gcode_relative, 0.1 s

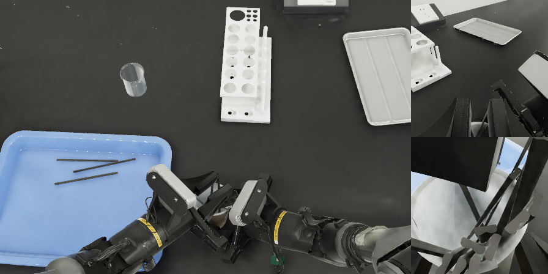R 311 22 44, 37 83 -41, 91 -41 -2, 54. L 319 18 132, 68 -68 -28, -70 -71 0, 13. Camera 5 -3 862, 48 5 -87, 4 -100 -4

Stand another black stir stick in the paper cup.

T1 G91 G1 X0.0 Y0.0 Z0.0 A0.0 B0.0 C0.0 S53.6
T2 G91 G1 X-0.3 Y1.1 Z0.4 A0.0 B0.2 C0.2 S11.7
